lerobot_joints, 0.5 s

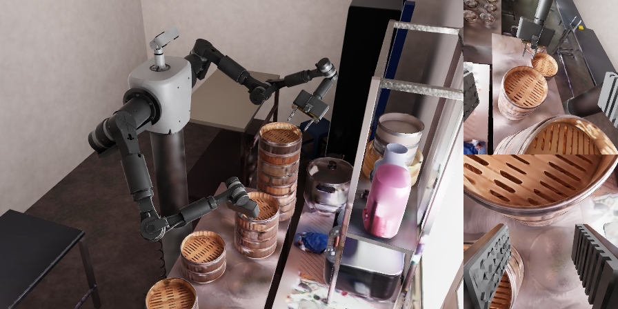R joints -52 58 44 -97 61 83 -35, 478 -202 300, 9 39 -92, 98 -19 2, 40. L joints -155 -100 98 -53 -67 113 45, 607 119 625, -35 -77 -54, -92 17 35, 80. Camera 877 -1473 1540, -29 77 -56, 94 35 0
{"right_j1.pos": -51.9, "right_j2.pos": 58.5, "right_j3.pos": 43.9, "right_j4.pos": -97.2, "right_j5.pos": 61.2, "right_j6.pos": 82.5, "right_j7.pos": -35.0, "right_grip.pos": 51, "left_j1.pos": -155.2, "left_j2.pos": -100.4, "left_j3.pos": 97.7, "left_j4.pos": -53.1, "left_j5.pos": -67.2, "left_j6.pos": 113.2, "left_j7.pos": 45.4, "left_grip.pos": 100}

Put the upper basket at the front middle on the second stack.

{"right_j1.pos": -61.0, "right_j2.pos": 45.6, "right_j3.pos": 41.9, "right_j4.pos": -101.4, "right_j5.pos": 64.7, "right_j6.pos": 76.0, "right_j7.pos": -46.0, "right_grip.pos": 50, "left_j1.pos": -155.0, "left_j2.pos": -98.8, "left_j3.pos": 101.3, "left_j4.pos": -53.5, "left_j5.pos": -70.9, "left_j6.pos": 111.4, "left_j7.pos": 44.7, "left_grip.pos": 100}
